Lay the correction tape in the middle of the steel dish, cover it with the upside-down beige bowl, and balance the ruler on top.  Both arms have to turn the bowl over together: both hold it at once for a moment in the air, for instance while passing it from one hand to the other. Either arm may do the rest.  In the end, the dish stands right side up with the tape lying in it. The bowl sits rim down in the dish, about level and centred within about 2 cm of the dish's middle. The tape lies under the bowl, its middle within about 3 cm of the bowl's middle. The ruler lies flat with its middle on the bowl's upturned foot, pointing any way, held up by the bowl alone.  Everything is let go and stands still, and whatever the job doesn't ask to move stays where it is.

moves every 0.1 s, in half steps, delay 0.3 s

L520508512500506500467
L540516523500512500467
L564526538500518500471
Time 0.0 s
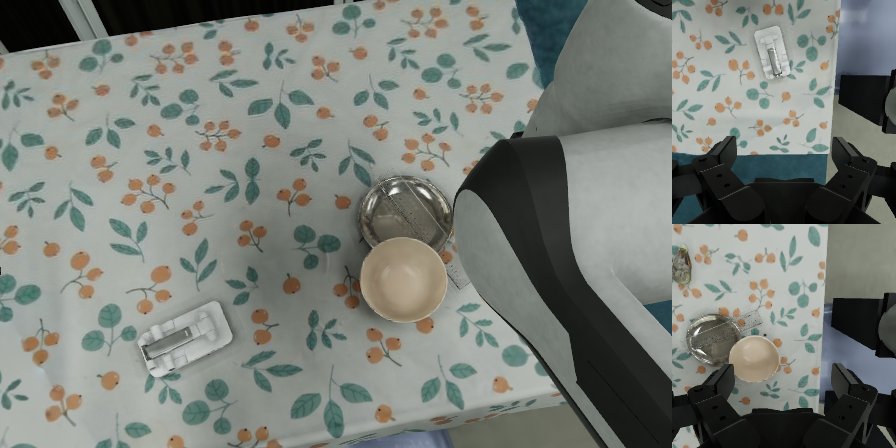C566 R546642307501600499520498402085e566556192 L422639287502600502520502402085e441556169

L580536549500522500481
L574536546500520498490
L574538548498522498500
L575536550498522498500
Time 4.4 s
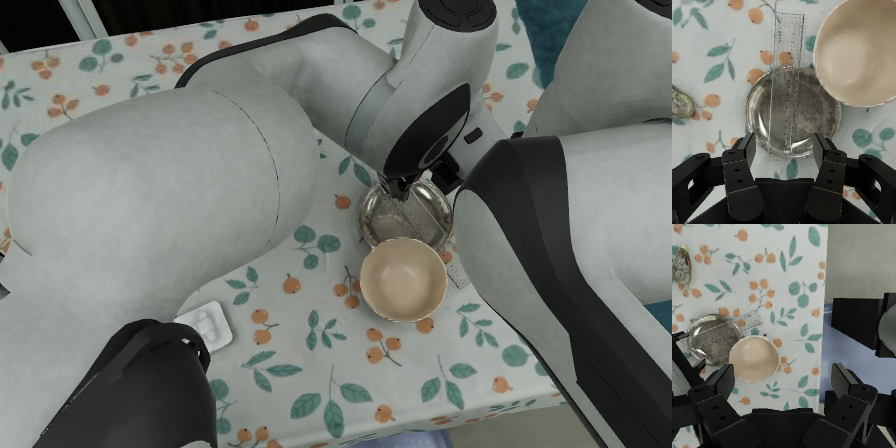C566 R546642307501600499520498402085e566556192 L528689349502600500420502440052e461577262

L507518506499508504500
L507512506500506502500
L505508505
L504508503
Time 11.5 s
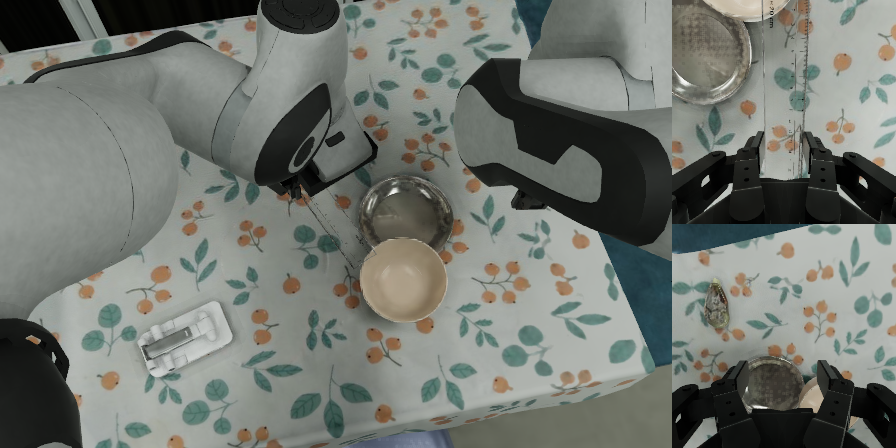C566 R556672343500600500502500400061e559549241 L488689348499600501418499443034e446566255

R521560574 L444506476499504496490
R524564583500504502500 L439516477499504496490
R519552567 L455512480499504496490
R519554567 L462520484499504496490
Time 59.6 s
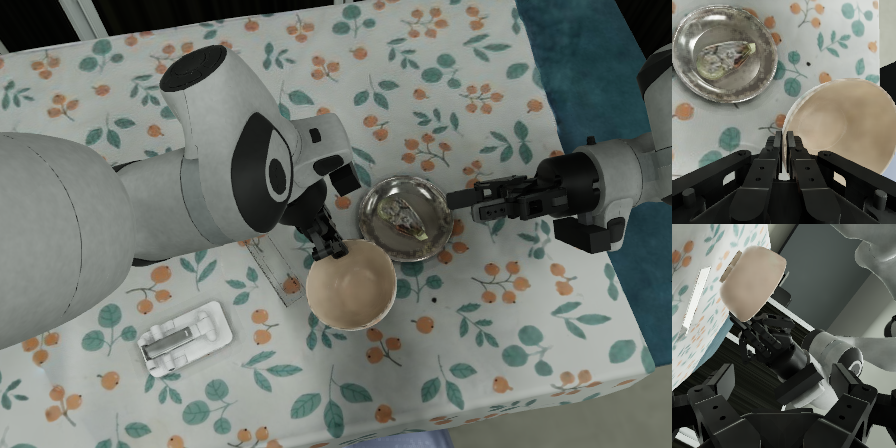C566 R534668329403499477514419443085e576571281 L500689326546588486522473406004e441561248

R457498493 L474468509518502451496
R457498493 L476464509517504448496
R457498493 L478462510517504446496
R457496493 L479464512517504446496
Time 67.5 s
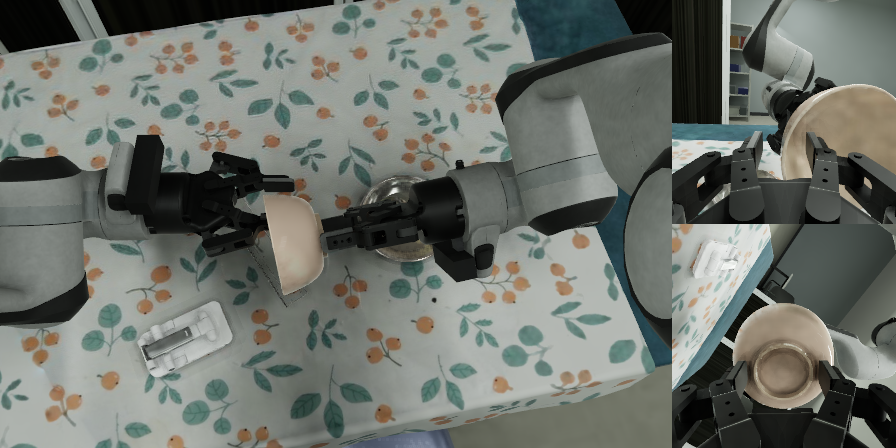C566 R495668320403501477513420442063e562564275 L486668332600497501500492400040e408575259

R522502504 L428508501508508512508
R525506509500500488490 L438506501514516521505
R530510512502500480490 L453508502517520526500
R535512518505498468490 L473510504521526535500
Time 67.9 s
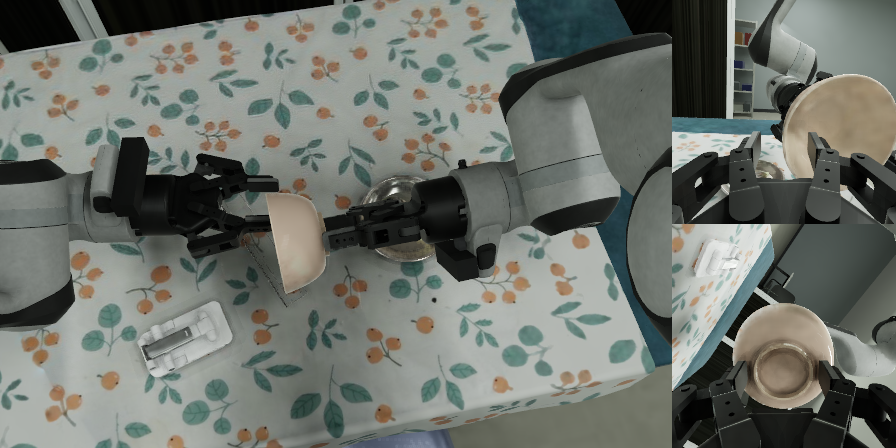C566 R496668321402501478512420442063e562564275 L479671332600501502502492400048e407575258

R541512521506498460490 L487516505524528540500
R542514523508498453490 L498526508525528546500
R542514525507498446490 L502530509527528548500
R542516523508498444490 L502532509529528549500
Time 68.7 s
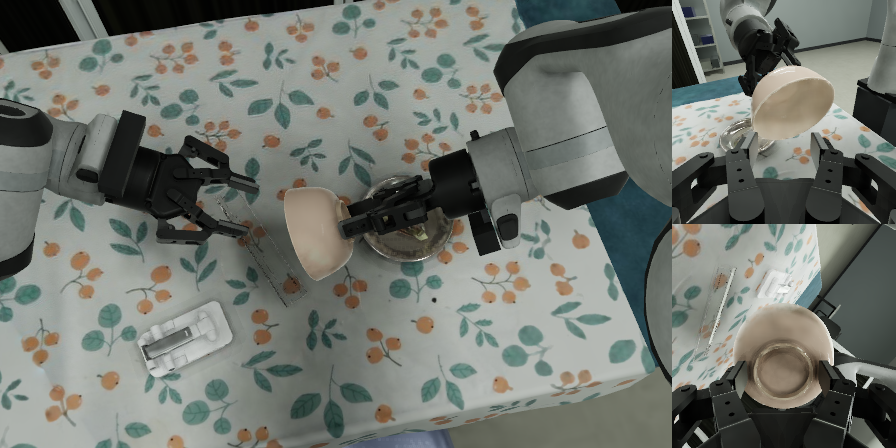C566 R503675329410540481482427434063e559557265 L474676333591537483478510403048e414570256

R545520522508502444490 L492532511529528549500
R545520522508502444490 L492530511529528547500
R544520524508502444490 L492530509529526547500
R544520525508502444490 L492530507527526548500
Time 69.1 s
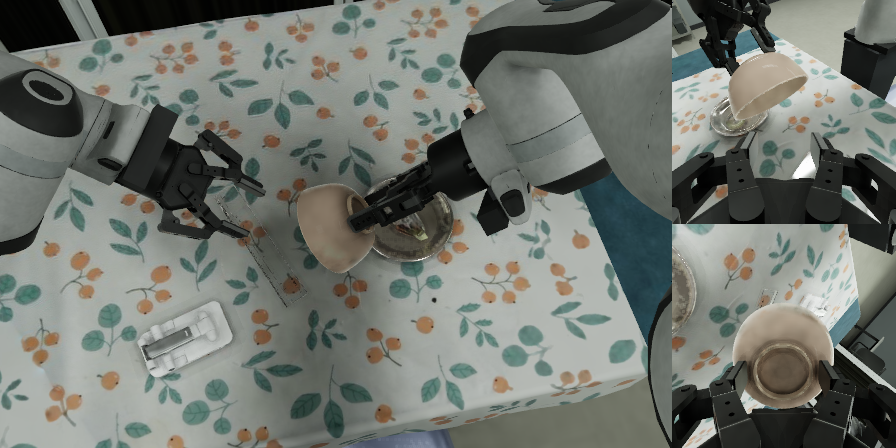C566 R509679333425564484464440429063e557554259 L473680334577559478462516409048e420567254

R542520525508504444490 L491530504527526548500
R541522527509504445490 L489530502527526548500
R539522527509504445490 L489530502529526549500
R541522527509504445490 L489528502529524547500
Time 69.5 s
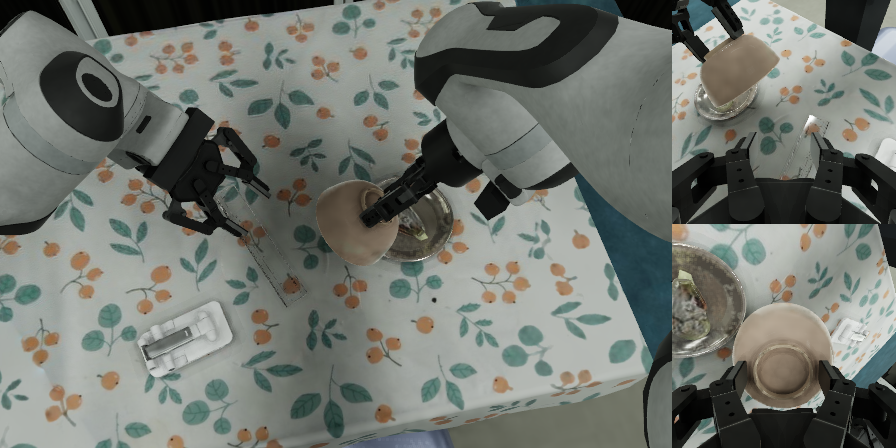C566 R514683337446583488449456426063e555553256 L473684335559578478447517417048e426564253

R539522527509506447490 L489526502527524545500
R530516521506506460490 L490518500521518535500
R528516520507506467490 L489518502520516533500
R530518521507506469490 L487518503520516531500
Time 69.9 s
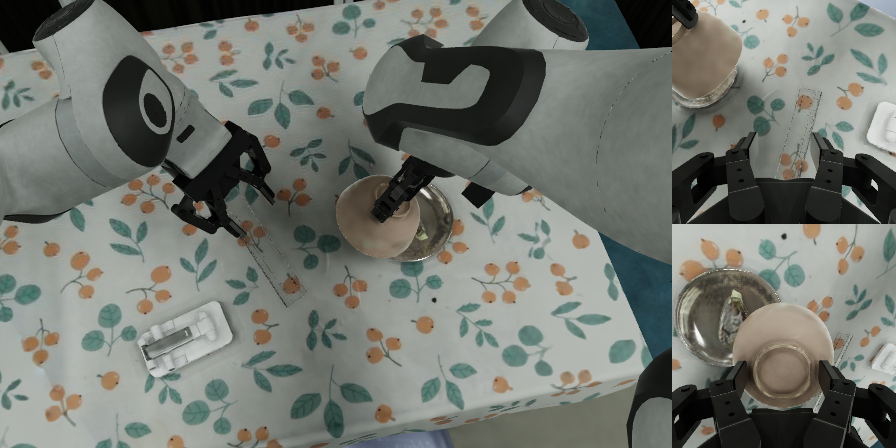C566 R519686341471596493440477423063e553553255 L473688336538591483433514427048e432562251

R534520521506506471490 L487518503518516530500
R527518518503508476490 L492512500514512521500
R527518518503508478490 L494512501514512521500
R527518520503506478490 L493512505517514524500
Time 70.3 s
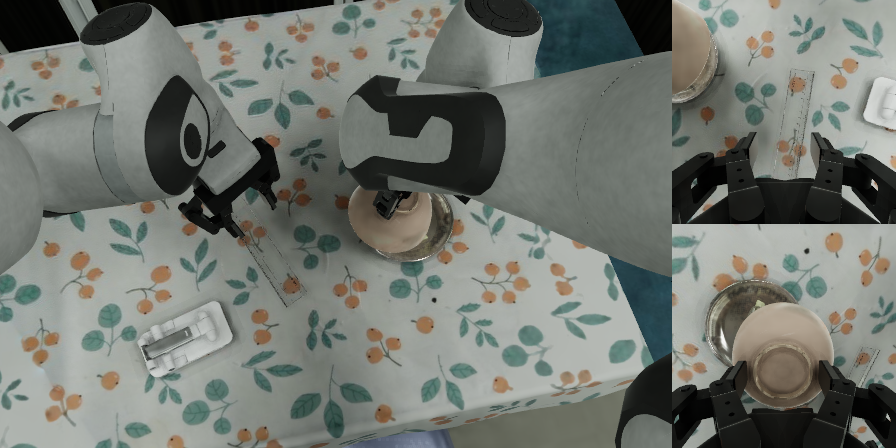C566 R522687343486599498438489422063e552553255 L472691337523597488426509434048e436561249

R526518522504506478490 L491512504517514526500
R522514521503506484490 L495512503517514526500
R518512520502506488490 L497512504517514526500
R516508520502506492490 L498510502514510519500
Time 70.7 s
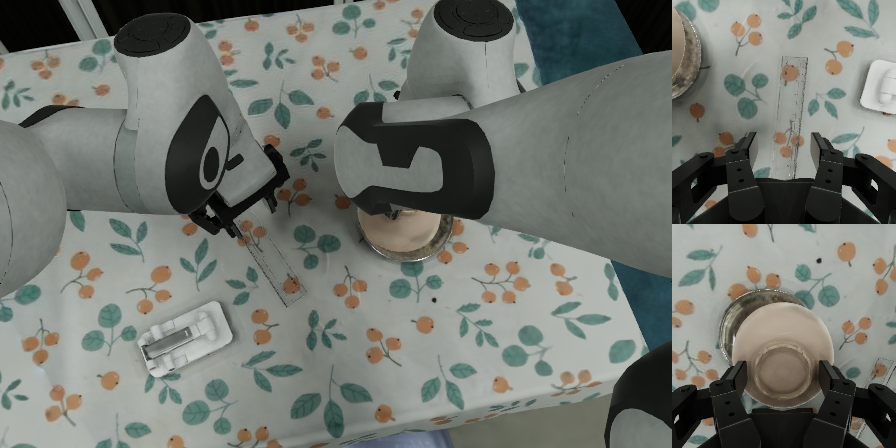C566 R524688344495600499437496423063e551553255 L472692337512599493421505439048e438561249

R517508518501506494490 L498506502510508510500
R515508517499506494490 L496502501507504506500
R515508517499506494490 L491500502505504503500
R511506517499506496490 L491500502505502503500
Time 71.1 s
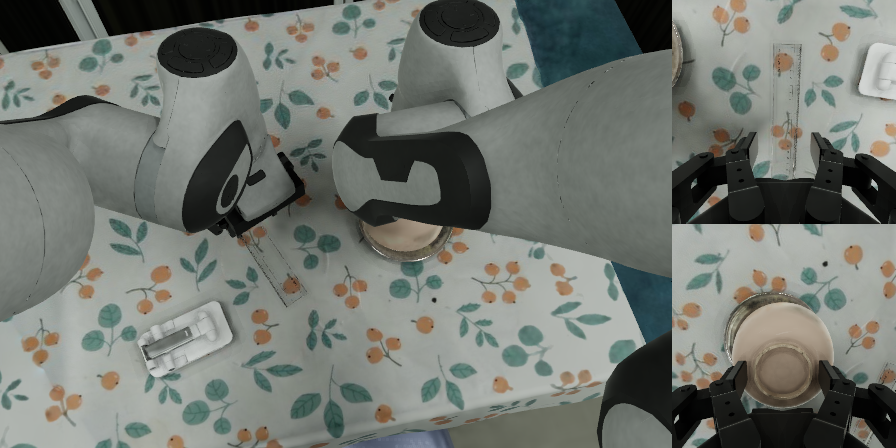C566 R524689344497600500437499423063e551554256 L472694337502600497418500443048e440561249

R506504511 L496500501505504503500
R503502507
hold
hold
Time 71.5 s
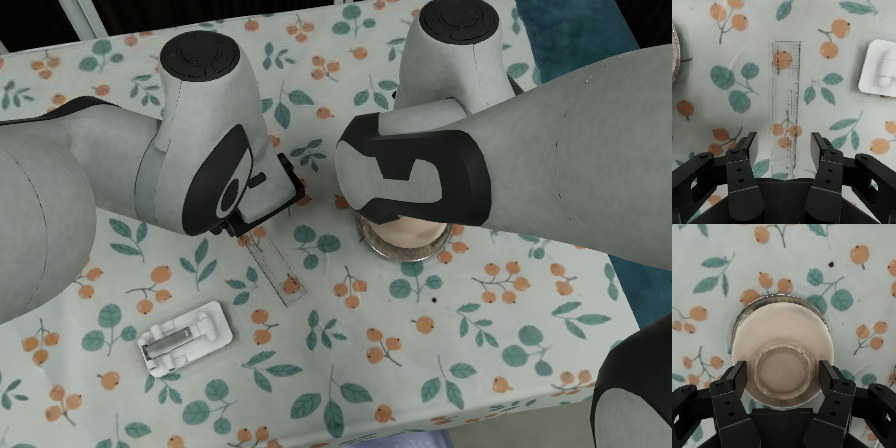C566 R526690346499600501435500424063e550554257 L471694338501600499418500443048e441561248

R499498496
R501496494
R501498496
R501496496
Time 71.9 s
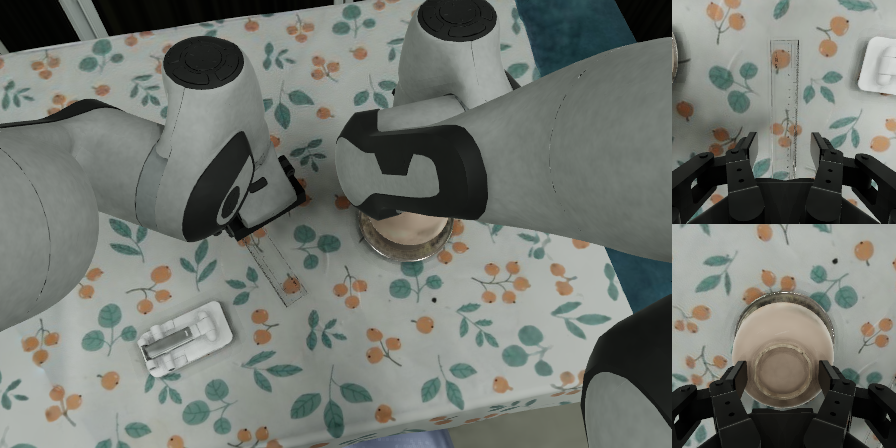C566 R526690347500600500434500425063e550555258 L472694337501600500417500444048e441561248

R500496498
hold
hold
hold
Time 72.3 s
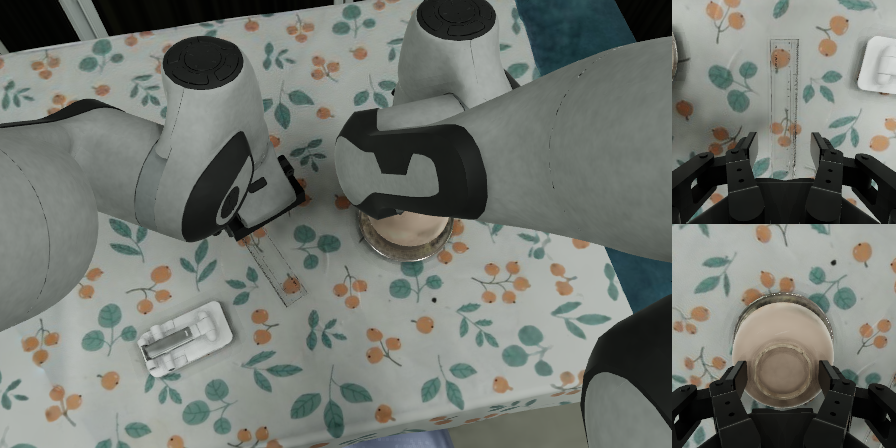C566 R526690347500600500434500425063e550555258 L471694337500600500417500444048e441561248

hold
hold
hold
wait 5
R501514496 L500524502
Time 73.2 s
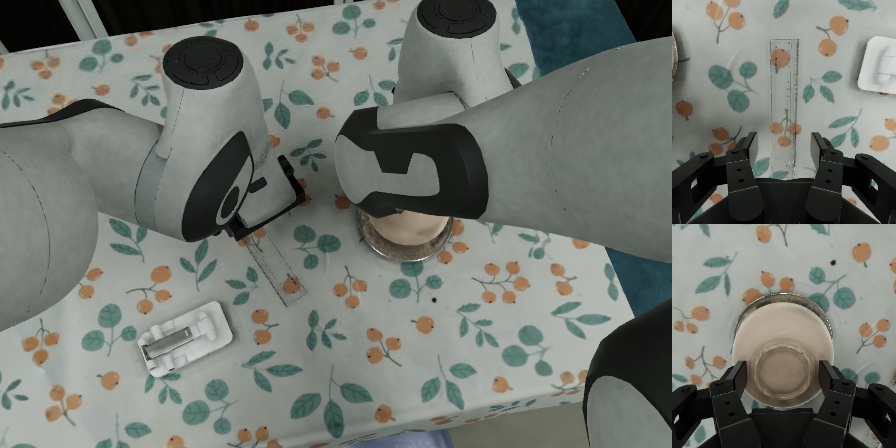C566 R526690347500600500434500425063e550555258 L471694337500600500417500444048e441561249

R501524494 L498546502
R503534495 L497568504
R503540496 L497582504
R500538502 L499574504
R499536506 L503566505
R498532508 L503554507
R498530508 L504544511
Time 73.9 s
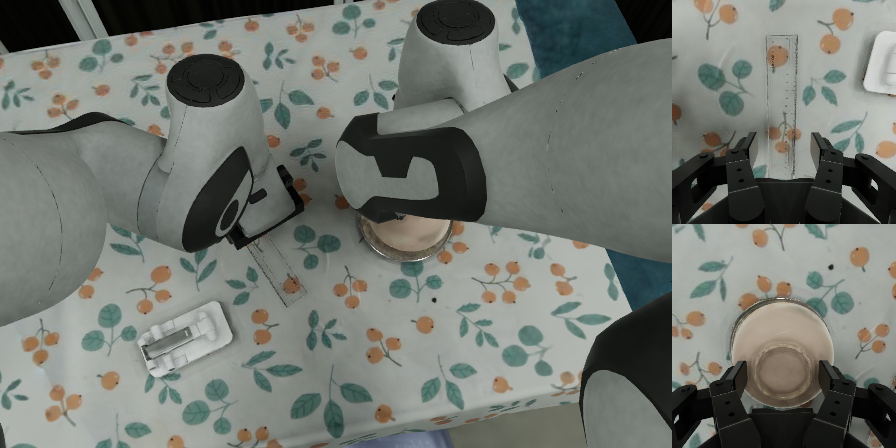C566 R526693345500600498434499425063e550555259 L471702337500600500417500444048e441563252

R498526508 L504536511
R498526508 L501532513
R498528508 L503530513
R498526508 L503524515
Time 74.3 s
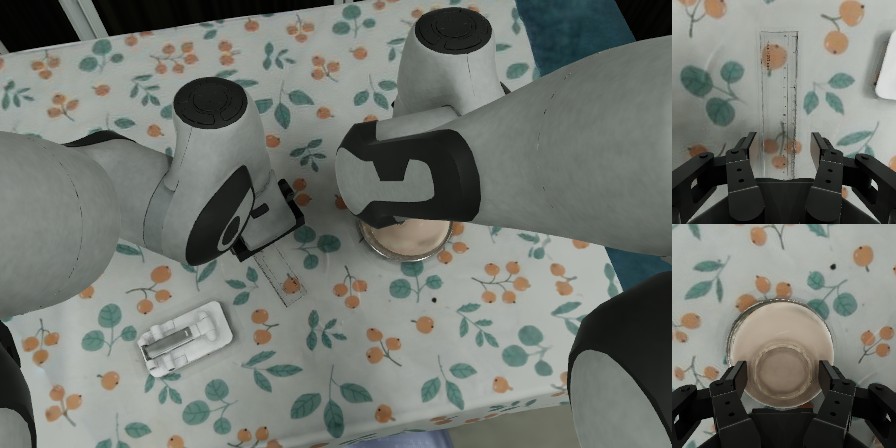C566 R527695345500600498434499425063e549556261 L471708336501600500417500444048e441566256

R498526508 L503522515
R498524508 L503520515
R498522508 L503520515
R498518508 L503522515
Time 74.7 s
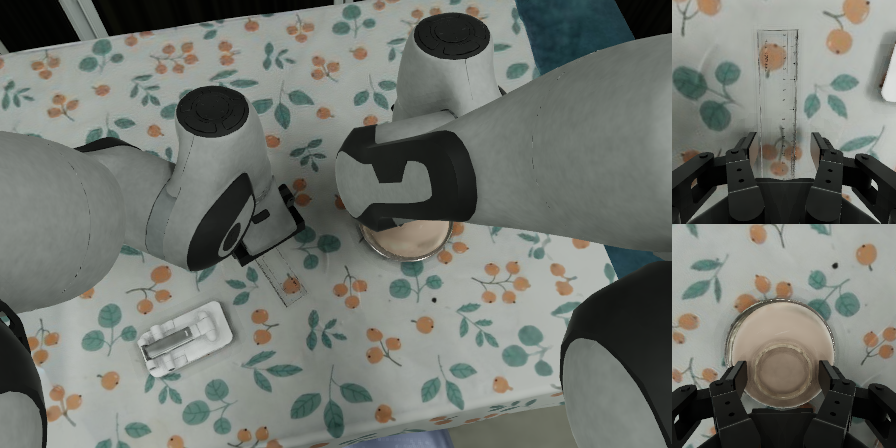C566 R527697345501600498434499425063e549557262 L471711336501600500417500444048e442568257

R498516508 L503522515
R498514508 L503522515
R498514508 L503518515
R499514506 L501514516
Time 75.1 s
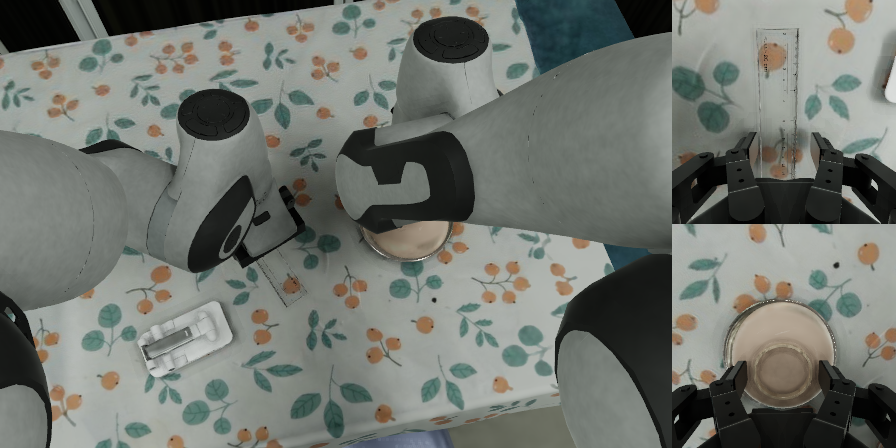C566 R527698345501600498434499425063e549557263 L471712336501600500417500444048e442568258

R500510502 L501512516
R500506502 L501512516
L501512513
L502510509
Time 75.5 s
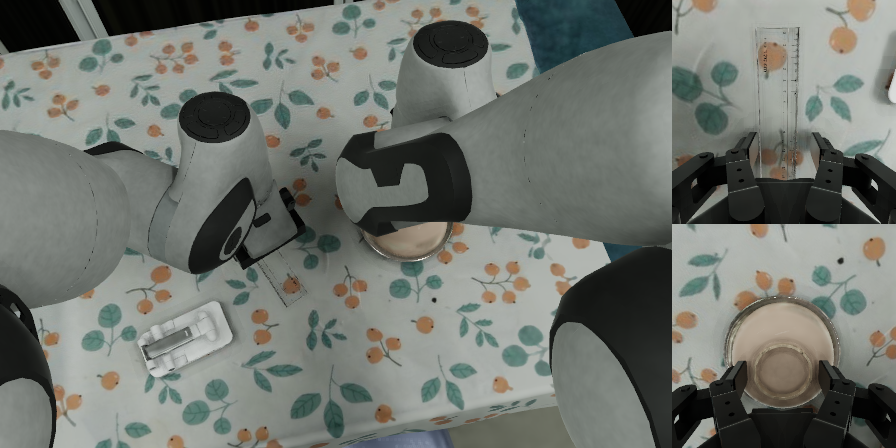C566 R526699346500600500434500425063e548557264 L471713336501600500417500444048e442569259

L503506505
hold
hold
L498496498
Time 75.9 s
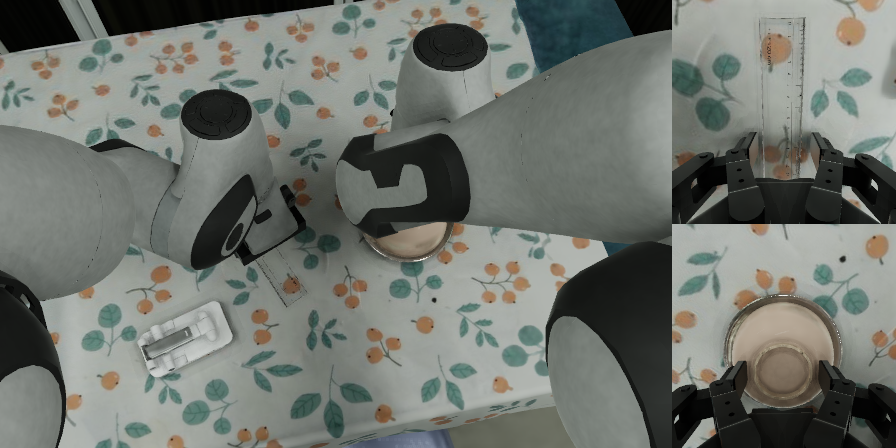C566 R526700346500600500434500425063e548558264 L471715338501600500417500444048e442570260

L498496498
L498496498
L498496498
L498496498
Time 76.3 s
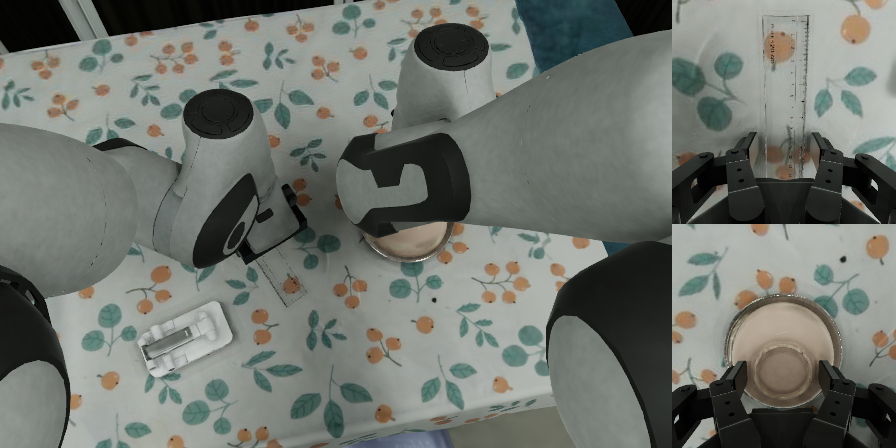C566 R527700346500600500434500425063e548558264 L471715338501600500417500444048e442571261

L498496498
L499496496
L499496496
L498496498
L499496496
L499496496
L499496496
L499496496
L499498496
L499500496
L499500494
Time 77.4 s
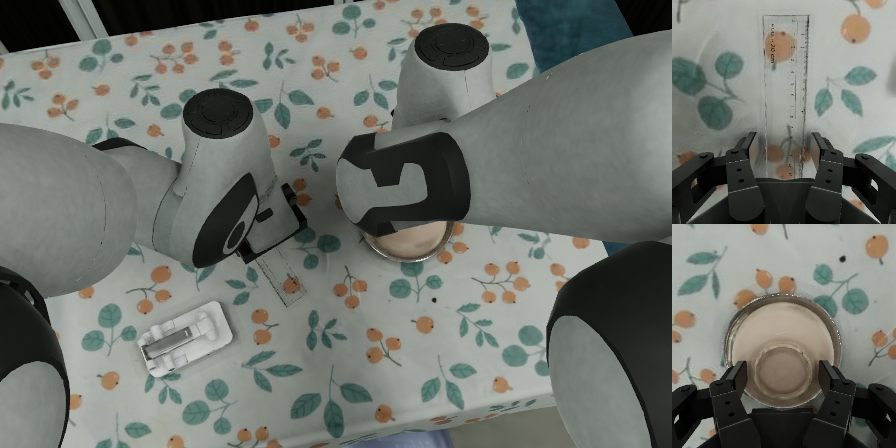C566 R526700346500600500434500425063e548558264 L471714338501600500417501444048e442571261

L499500496
hold
hold
hold
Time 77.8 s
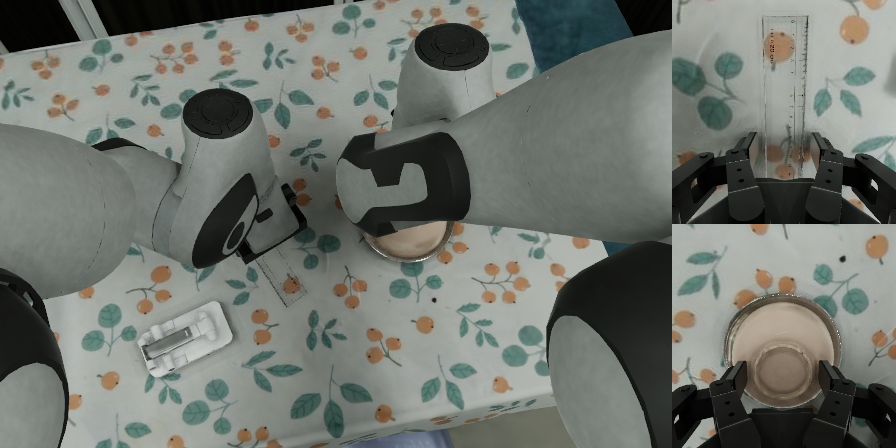C566 R526700346500600500434500425063e548558264 L471714338501600500417500444048e442570260

hold
R500498500500500500517 L500500500500500500460
R500498500500500500517 L500502500500500500460
R500498500500500500517 L500502500500500500460
R500498500500500500511 L500502500500500500465
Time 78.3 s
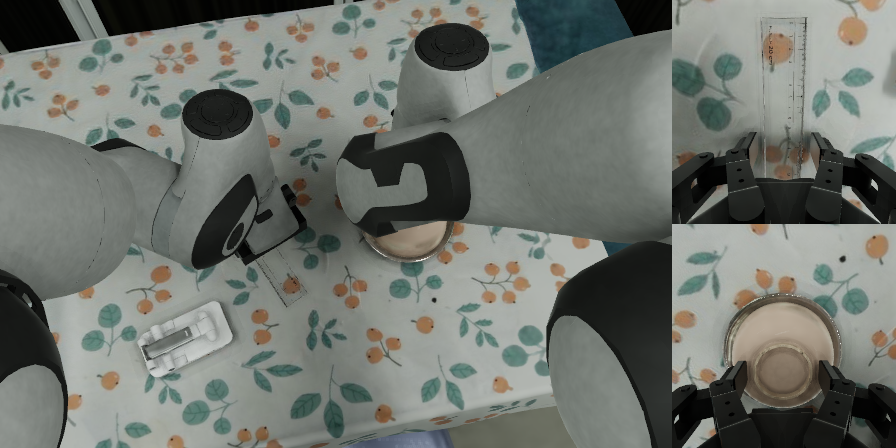C566 R526700346500600500434500425063e548558264 L471714338500600500417500444044e442570260

R500496500 L500504500500500500466
L500504500500500500466
R502474498
R507452495
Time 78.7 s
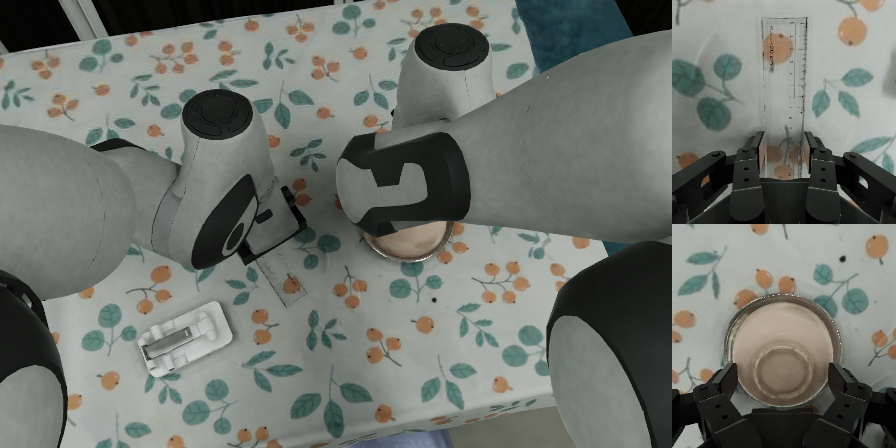C566 R526700346500600500434500425080e548558264 L471714338500600500417500444035e442570260

R525430489 L500482500
R544416483 L500462500
R576414471 L500432500
R600420460 L500404498
